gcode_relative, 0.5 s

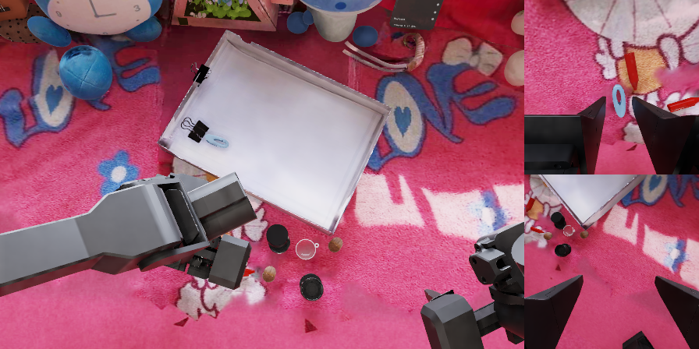R 140 -260 138, 28 25 -92, 44 -89 -11, 86. L 165 85 19, 0 0 -100, -24 -97 0, 31. Camera 111 -28 698, 24 2 -97, 6 -100 0

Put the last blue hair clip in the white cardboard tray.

T2 G91 G1 X0.1 Y0.1 Z-2.6 A0.0 B0.1 C0.2 S15.6
